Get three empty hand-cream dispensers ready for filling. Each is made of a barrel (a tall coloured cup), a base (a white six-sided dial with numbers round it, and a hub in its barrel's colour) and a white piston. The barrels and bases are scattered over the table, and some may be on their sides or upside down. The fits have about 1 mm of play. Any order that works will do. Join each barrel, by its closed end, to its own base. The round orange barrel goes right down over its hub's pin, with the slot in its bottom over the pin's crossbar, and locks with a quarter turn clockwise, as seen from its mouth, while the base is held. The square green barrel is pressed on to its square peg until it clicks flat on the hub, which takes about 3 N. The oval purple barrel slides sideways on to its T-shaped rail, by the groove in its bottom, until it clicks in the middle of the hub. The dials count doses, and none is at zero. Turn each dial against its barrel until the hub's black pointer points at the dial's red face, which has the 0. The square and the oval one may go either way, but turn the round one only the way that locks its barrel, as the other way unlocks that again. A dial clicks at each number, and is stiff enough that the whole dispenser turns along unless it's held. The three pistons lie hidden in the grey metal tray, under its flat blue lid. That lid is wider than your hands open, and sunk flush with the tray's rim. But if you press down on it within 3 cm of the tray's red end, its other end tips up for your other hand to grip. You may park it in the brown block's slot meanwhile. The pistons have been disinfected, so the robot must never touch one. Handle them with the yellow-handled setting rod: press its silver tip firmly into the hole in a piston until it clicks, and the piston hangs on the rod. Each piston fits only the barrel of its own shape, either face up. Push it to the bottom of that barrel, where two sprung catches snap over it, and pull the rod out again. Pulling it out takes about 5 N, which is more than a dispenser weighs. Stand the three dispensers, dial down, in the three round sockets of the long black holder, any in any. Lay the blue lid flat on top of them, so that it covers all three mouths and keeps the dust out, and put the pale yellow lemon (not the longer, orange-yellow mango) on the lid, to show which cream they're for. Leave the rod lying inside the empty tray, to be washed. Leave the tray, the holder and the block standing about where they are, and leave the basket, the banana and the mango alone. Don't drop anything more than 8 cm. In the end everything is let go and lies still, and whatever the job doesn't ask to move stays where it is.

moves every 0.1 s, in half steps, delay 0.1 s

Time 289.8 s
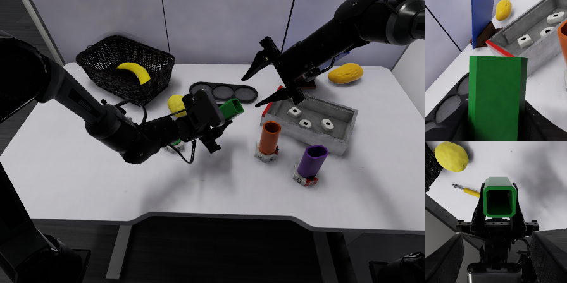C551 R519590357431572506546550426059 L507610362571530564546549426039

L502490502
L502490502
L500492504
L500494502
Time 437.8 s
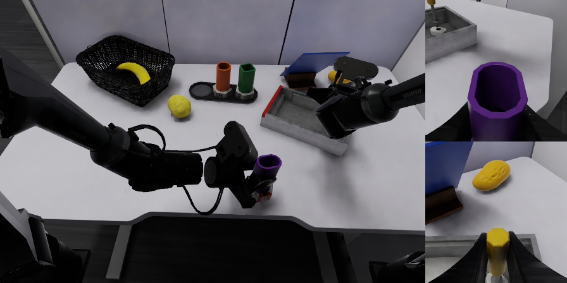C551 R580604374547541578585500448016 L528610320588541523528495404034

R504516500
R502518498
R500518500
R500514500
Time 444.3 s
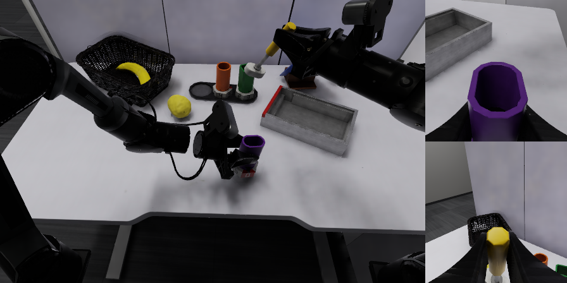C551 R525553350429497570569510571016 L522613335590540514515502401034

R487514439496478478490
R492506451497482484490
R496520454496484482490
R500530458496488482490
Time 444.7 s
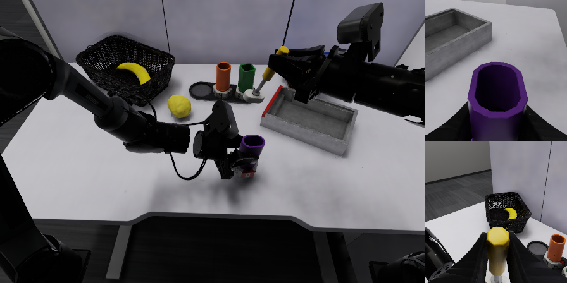C551 R522560341421511560561507579016 L522613335590540514515502401034

R501516466499492488490
R498518476503492492490
R497518484504494496490
R495518484506494497490
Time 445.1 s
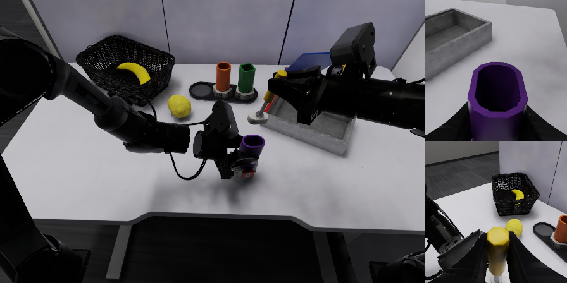C551 R523568336420520556558505581016 L522613335590540514515502401034

R495504488506496499490
R494498495506496503490
R494496499508498505490
R492498499508498505490
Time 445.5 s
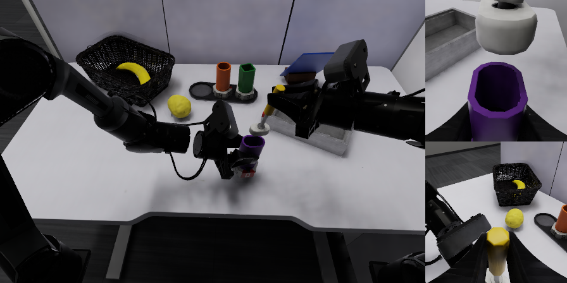C551 R523573336420523556558505581016 L522613335590540514515502401034

R492492499509498507490
R492488499509496507490
R492482499509496507490
R492484499509496507490
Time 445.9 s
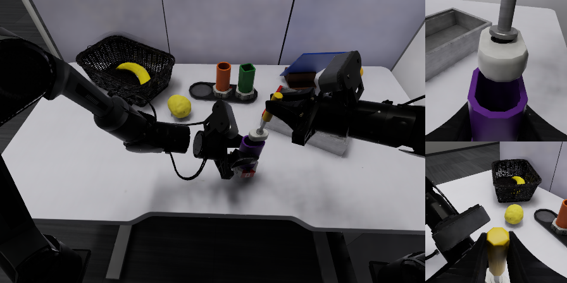C551 R523576336420524556558505581016 L522613335590540514515502401034

R492486499509498507490
R492484499509498507490
R494478499509498507490
R494474499509496507490
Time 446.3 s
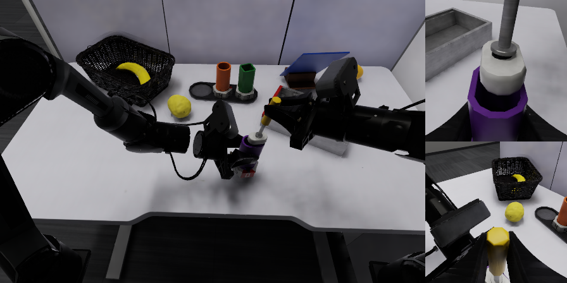C551 R523579335421524556559505581016 L522613335590540514515502401034

R494472499509496507490
R494472499509496507490
R494472501508498505490
R494476501508498505490
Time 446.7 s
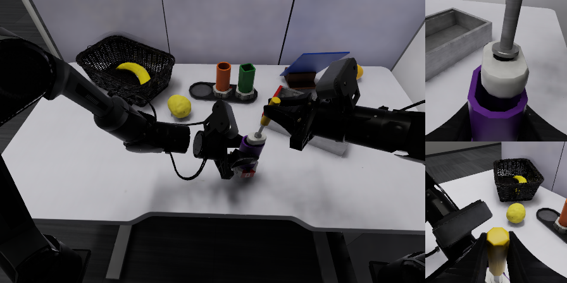C551 R522578335420523555558505582016 L522613335590540514515502401034

R496480502506500503490
R498482502506500503490
R498486502
R498490500
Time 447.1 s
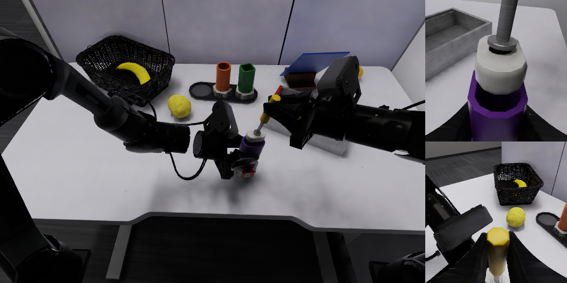C551 R522577335419520556557504582016 L522613335590540514515502401034

R500494500
hold
hold
hold
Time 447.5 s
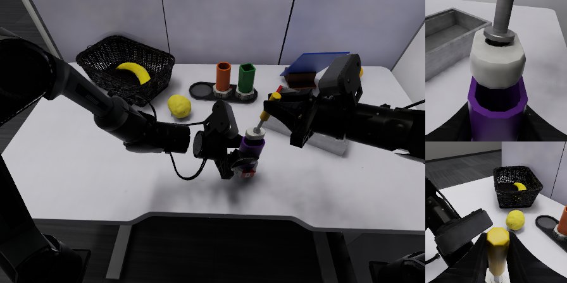C551 R522576335419519556557503582016 L522613335590540514515502401034

hold
R498502502498504500490
R496504504498510500490
R499510506496516500490
R503520508494522501490
R510528503494518499490
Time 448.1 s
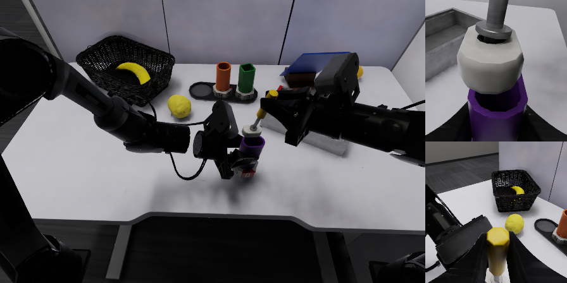C551 R520574336421517559560504580016 L522613335590540514515502401034

R516532499494512497490
R518530494494506495490
R515528491496502494490
R513526491496502494490
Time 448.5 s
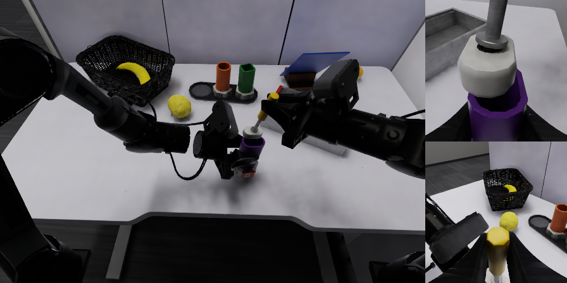C551 R521576336425517563565505576016 L522613335590540514515502401034

R513528491496500494490
R505526494493500493490
R500524496491498491490
R496524500489498489490
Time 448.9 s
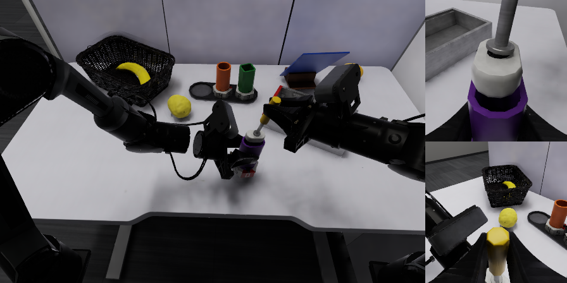C551 R522578335425519563565505576016 L522613335590540514515502401034

R495522506487500487490
R491522507487500487490
R491526509487500487490
R497526506489500489490
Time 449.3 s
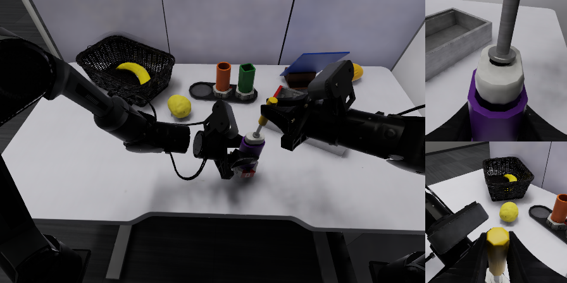C551 R521579336425525562565505576016 L522613335590540514515502401034

R497528508489500489490
R495528508489500489490
R495526506491502491490
R496528504493502493490
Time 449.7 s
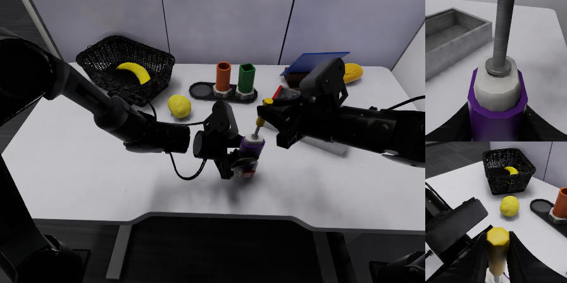C551 R520581337426530561565505576016 L522613335590541514515502401034

R496530504494500495490
R498528504494500495490
R498528502496500496490
R498526502
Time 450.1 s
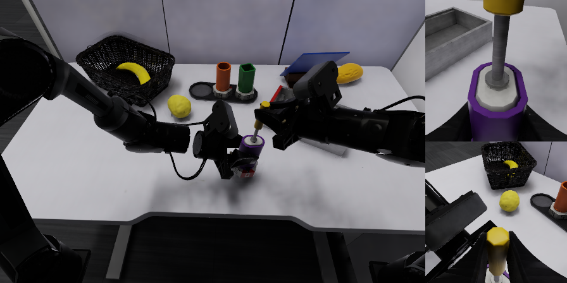C551 R519583337427532560565506576016 L522613335590541514515502401034

R498526500
R500530498 L502500496
R502534498 L503498494
R502534498 L503498494
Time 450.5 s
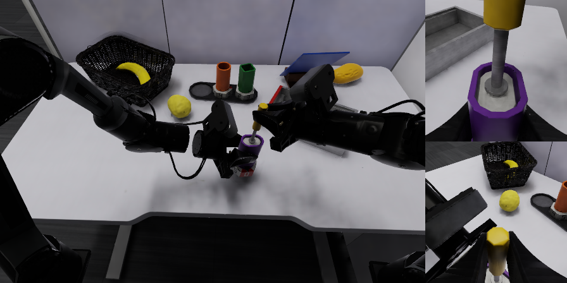C551 R519585338427532560565505576016 L522613336590541515516501401034

R502534498 L503498494
R502534498 L501498494
R502532498 L502500496
R502530498 L502500496
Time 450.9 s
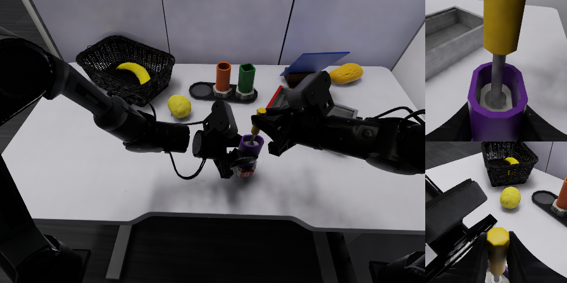C551 R518588338427532560565506576016 L522613336590541515516501401034

R502532498 L502498496
R502532496 L502498496
R502534496 L502496496
R502536496496500496490 L504496496
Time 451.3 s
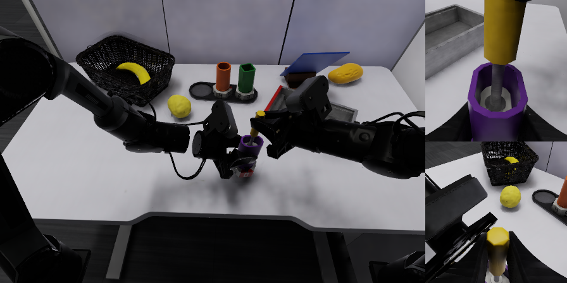C551 R518590338427531560565506576016 L521614336590542515516502401034

R502538496496500496490 L504494496
R502538498496500494490 L502494496
R502534498
R502530498
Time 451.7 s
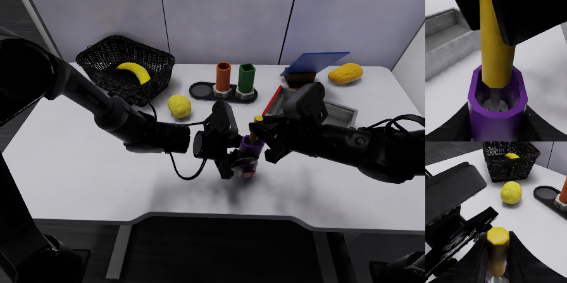C551 R518593338426532560565506576016 L522613336590541515515502401034

R502532496
R504534496496502496490
R504532496496502496490 L502496498
R506530496494500495490 L504494498
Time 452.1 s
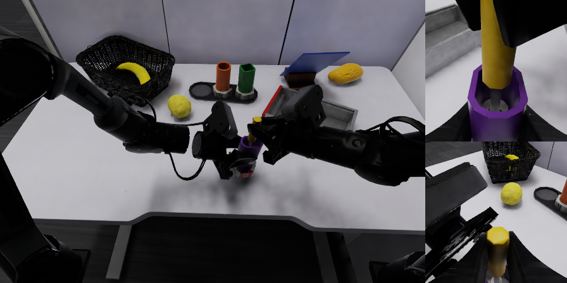C551 R517593338426530561565506576016 L521614336590542515516502401034

R506530496493500493490 L504494498
R505530494493500493490 L504494498
R505530494493500493490 L504494498
R506530496493500493490 L504494498
R500500500500500500490 L504494498
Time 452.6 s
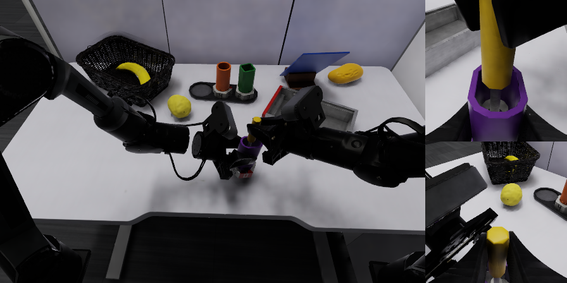C551 R517594338426529561565506576016 L521614336589542515516501401034

L504494498
L504494500
L504494500
R504490500 L502494500
R508478497496500496490 L502496500
R512458497494500495490
R516440497494500495490 L498504504
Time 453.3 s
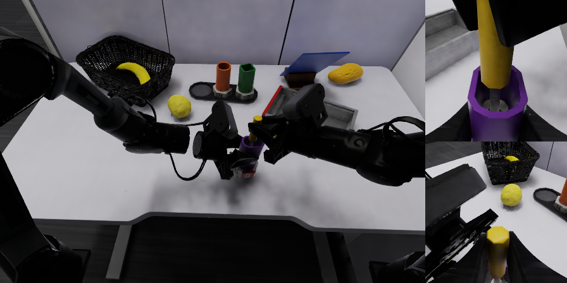C551 R518592338427531560565506576016 L522612335591539514514501401034

R518424494502502502490 L493512509499496506490
R520416494511502509490 L487524513499494510490
R518420494513502515490 L481538516497492516490
R514428497513502517490 L479542516497492516490
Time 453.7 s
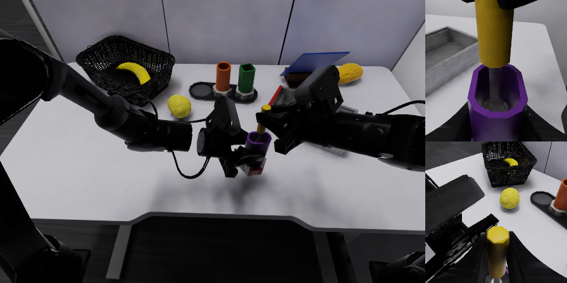C551 R520582336427531561565505576016 L524608334593535512512502401034

R508462497507502511490 L485526509497496508490
R504482498504502506490 L492510505
R504490500
R504494500 L502496500
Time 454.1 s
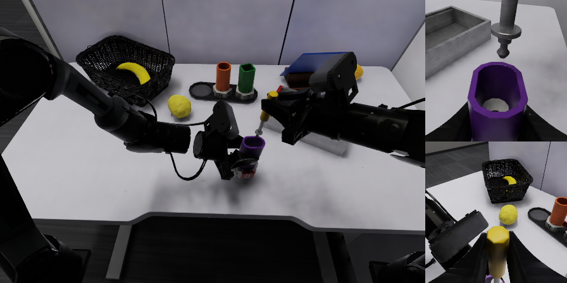C551 R521575336426524563565505575016 L522613335590541514515501401034

R504496500 L502496500
L502496500
L502496500
L502496498
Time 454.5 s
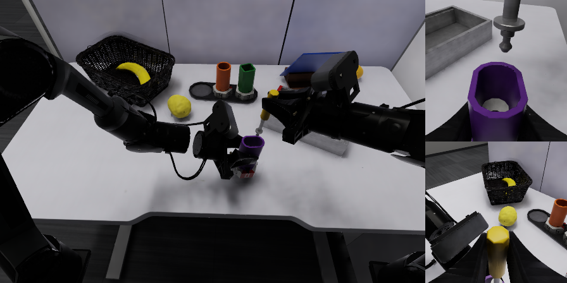C551 R521575336426523563565505575016 L522613335590541514515501401034

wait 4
R501502508500502496490
R504504518501504494490
R512506543505510484490 L499496512502496500490
R520506567508516475490 L500494522504492500490
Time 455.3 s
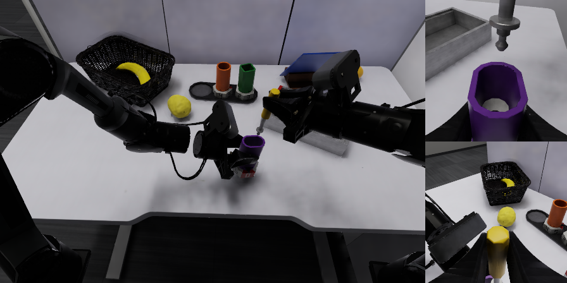C551 R522575338427524564567503575016 L522613335590540514514501401034

R529510584509522469490 L498486546508484497490
R534512589507524465490 L498480566510476497490
R530512574506520471490 L498480564510478497490
R532514570504520472490 L495474577512474497490
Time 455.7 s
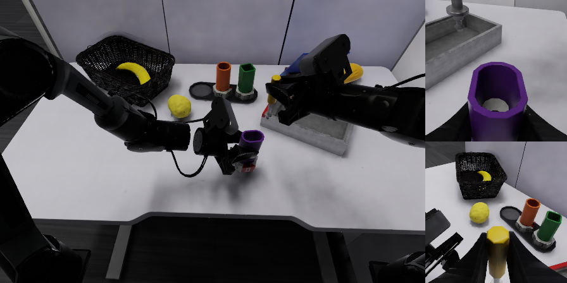C551 R526576350439531573573488567016 L522612341590539522522504403034

R532516570501518470490 L489470587514470497490
R532516568499518470490 L487468587514470497490
R536518565497518468490 L484466590512468497490
R538522563497516466490 L480462592512466497490
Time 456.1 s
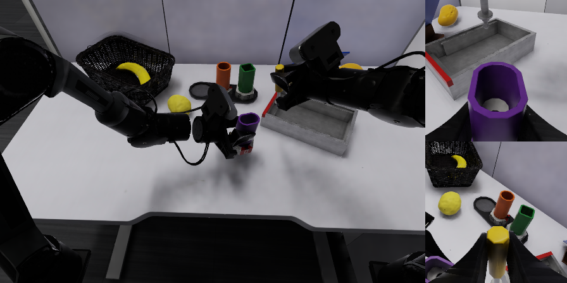C551 R531577359449538577576478561016 L521609351586536535534509406034

R537522559497516468490 L479462586512468497490
R537526557497514464490 L473460587510466497490
R539528557495512462490 L467456587510464497490
R539526553493512466490 L469456581510468497490
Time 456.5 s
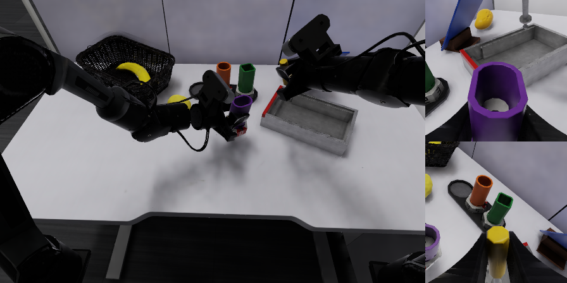C551 R536581368462546580576467555016 L517606364579534551549513414034

R540528551491512465490 L465454581510466495490
R542530549487510465490 L459454582508466495490
R538528541485510469490 L460454574508468495490
R537532537483508469490 L456454574506466496490
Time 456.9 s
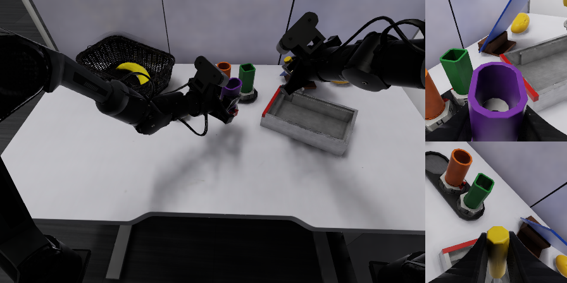C551 R542585376476555580572455553016 L511603376569532565564516425034

R539536535481508469490 L452454574503464494490
R535534531481506471490 L455456566503468494490
R536538527480506472490 L451456564501468494490
R536540525475504470490 L445454565499466494490
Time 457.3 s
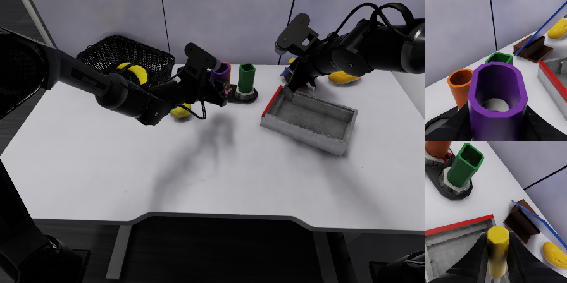C551 R547590381488565575565448555016 L504599387557530577576516437034

R532536521478504474490 L450458554499470494490
R531540515474502474490 L446458553497468490490
R531544515472500472490 L441458555495464488490
R527536510476500478490 L452460544497472490490
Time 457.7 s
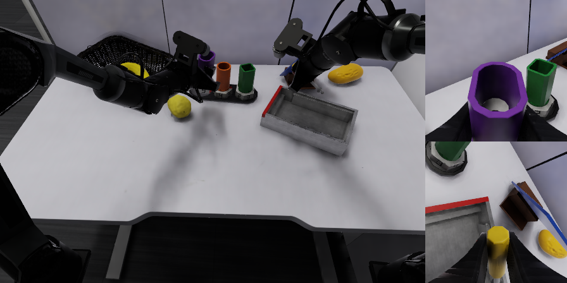C551 R553595385499574567558446561016 L495596396542531585587513452034

R527540506470498476490 L456466544495472488490
R528546504466496475490 L454472548491470487490
R528552500458492476490 L471494555485470485490
R527556492456490476490 L489520557481474486490
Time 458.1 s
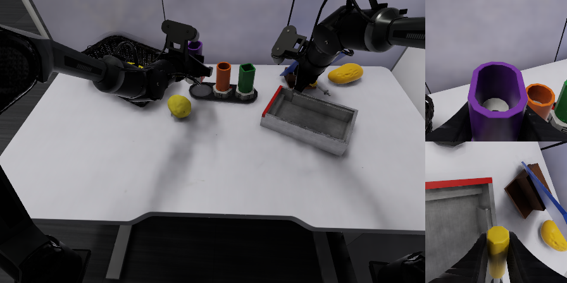C551 R557603387509585552549450572016 L487593404527533590595506469034

R521552488458488482490 L508550551479482488490
R515546485461488485490 L522566542479490490490
R511536487467490489490 L529558532483496493490
R509542487471492492490 L530552526487498493490
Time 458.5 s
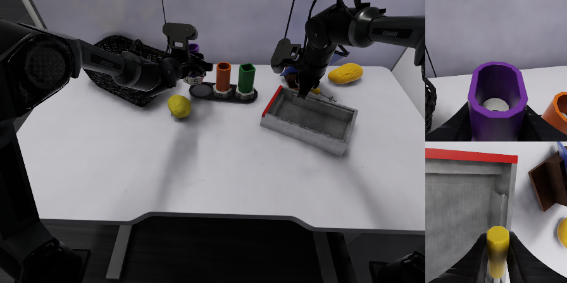C551 R560610386514593535540462584016 L487605412520543588598498479034

R507548487475492494490 L532546519490498495490
R503538488482494496490 L527526514494500495490
R501538490488496497490 L523512506498502496490
R499538494492498499490 L518502502
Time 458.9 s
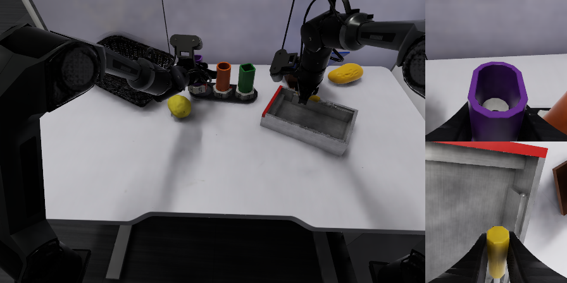C551 R561617384515595527536469588016 L488613414518547586598497481034

R500540496494500499490 L518496502501502494490
R499534494494500499490 L518490502
R499532494 L516484503
R499530494 L516480503
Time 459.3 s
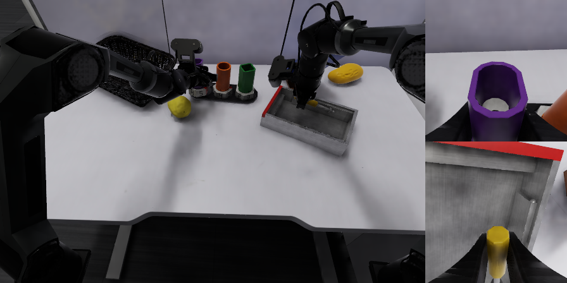C551 R561621385515595526536471589016 L489615414518548586598496482034

R499530494 L514480505
R499530494 L512482503
R499526494 L508486501
R499526494 L504492500
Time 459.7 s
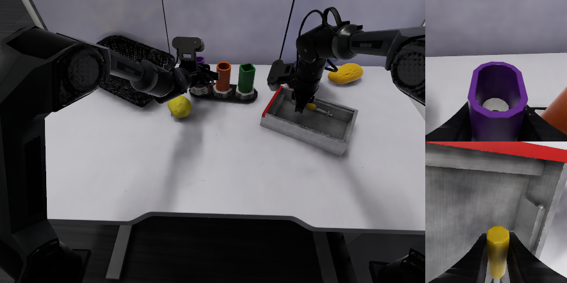C551 R561624385515596525537471588016 L490614415519547586598495481034

R499526494 L502494500
R499522494 L502496500
R499516492 L502496500
R499512492 L500496500
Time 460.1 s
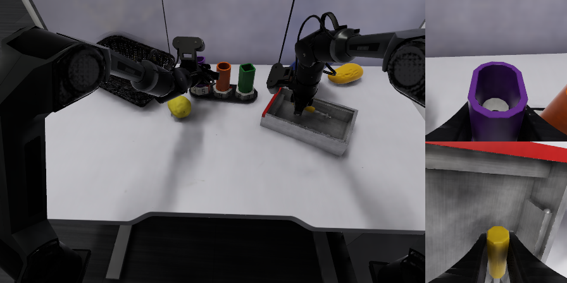C551 R561626385515596525537471588016 L490613415520547586598495481034

R499510494
R499510494
R499510494
R499508494
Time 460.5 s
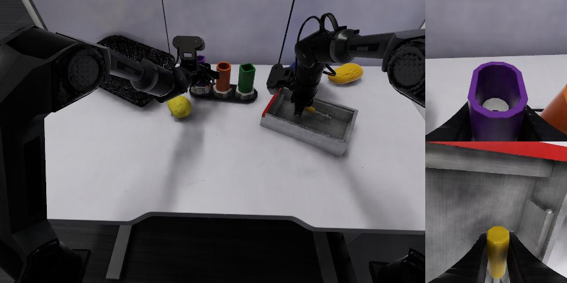C551 R561626384515596525537471588016 L491613415520546586598494481034

R500506496
R502502496
R500500498
hold
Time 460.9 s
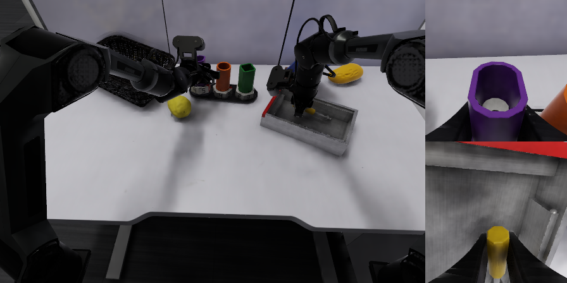C551 R561627384516596524536471589016 L491613415520546586598494480034

hold
L498504502
L498508504
L496514504
L496520504
L494526503
L492532503
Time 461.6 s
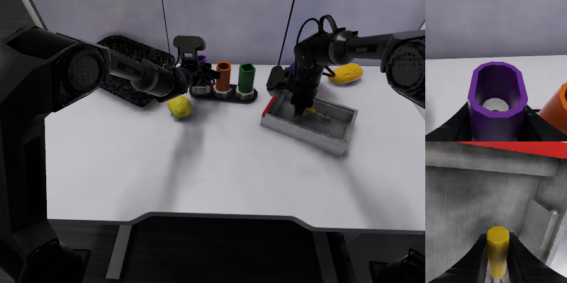C551 R561627384516596524536471589016 L492613415521546586598494479034

L489528507
L487524511
L487518517
L488514521502498504490
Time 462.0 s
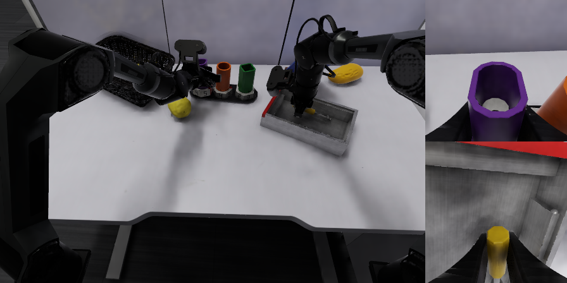C551 R561627384516596524536472589016 L492616415521546586598494479034

L491512515506498503490
L497516506510498503490
L496516500514498503490
L496516494514498503490
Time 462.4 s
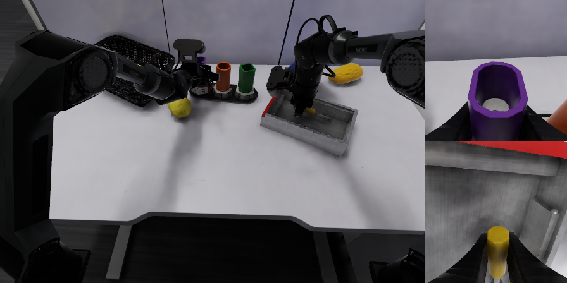C551 R561627384516596524536472589016 L491615418521543588598495480034

L495520488512500505490
L493522487510500503490
L495520486508500503490
L497520486508498503490
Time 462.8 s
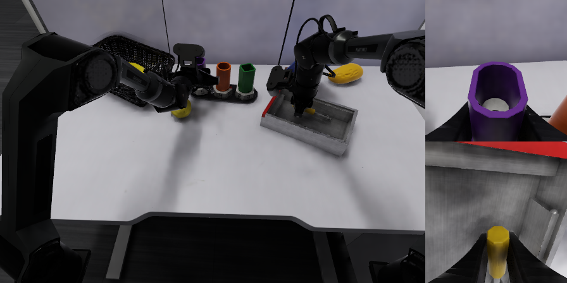C551 R561627384516596524536471589016 L490615417520535591598498479034

L501520488508498503490
L501522490506498503490
L499520492
L495520492
